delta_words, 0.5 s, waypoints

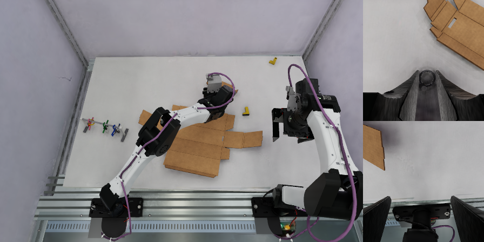R 349 794 377, 2 97 22, 100 0 -9, 84. L 97 928 649, -8 49 87, 100 0 9, 23. Camera 946, -3 87 50, 100 4 0

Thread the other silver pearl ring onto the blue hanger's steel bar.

R right 0 tipaway 0 open 1 L left 1 up 30 near 1 tipaway 0 close 23
